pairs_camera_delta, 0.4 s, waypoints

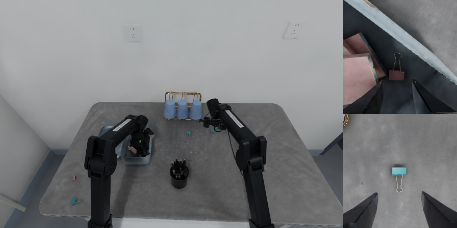R 249 78 1004, 12 38 92, 97 14 -18, 49. L -169 211 937, 1 74 68, 62 53 -58, 31. Camera 854, -2 -71 -71

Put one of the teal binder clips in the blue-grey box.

R: position x=+0 y=+0 z=+0 rotation rx=-0.1 ry=+0.0 rz=+0.1 grip=+1 | L: position x=+2 y=-6 z=+1 rotation rx=+1.2 ry=+0.5 rz=-0.2 grip=+1
